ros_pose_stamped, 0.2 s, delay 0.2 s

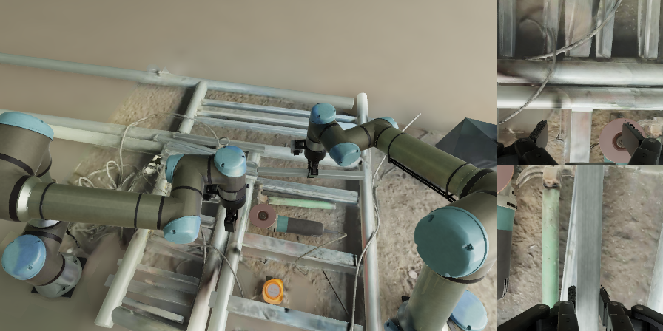R 446 -230 153, 0 -4 -100, 100 5 0, 26. L 197 23 220, 0 0 -100, 100 -6 0, 81. Camera -221 -70 1110, 57 7 -82, 12 -99 0
right_pose: {position: {x: 0.4458, y: -0.2303, z: 0.1525}, orientation: {x: 0.688, y: 0.725, z: -0.014, w: 0.014}}
right_gripper: {position: 0.0261}
left_pose: {position: {x: 0.1969, y: 0.0227, z: 0.2199}, orientation: {x: 0.727, y: 0.687, z: -0.001, w: 0.002}}
left_gripper: {position: 0.0811}

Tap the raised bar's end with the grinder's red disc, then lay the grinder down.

right_pose: {position: {x: 0.4353, y: -0.2411, z: 0.1467}, orientation: {x: 0.729, y: 0.684, z: -0.015, w: 0.014}}
right_gripper: {position: 0.0002}
left_pose: {position: {x: 0.1968, y: 0.0226, z: 0.2199}, orientation: {x: 0.727, y: 0.687, z: -0.001, w: 0.001}}
left_gripper: {position: 0.0807}
